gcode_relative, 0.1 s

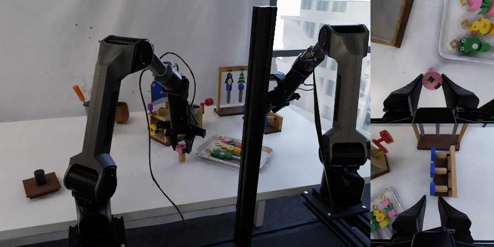R 433 -332 109, 50 16 -85, 15 -98 -10, 26. L 305 39 55, 13 -11 -99, -62 -78 1, 42. Camera -578 232 528, 90 -20 -40, -22 -98 0

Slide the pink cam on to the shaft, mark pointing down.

T1 G91 G1 X0.0 Y0.0 Z0.0 A0.0 B0.0 C0.0 S26.8
T2 G91 G1 X-1.6 Y2.6 Z0.9 A-0.2 B0.2 C6.5 S0.0
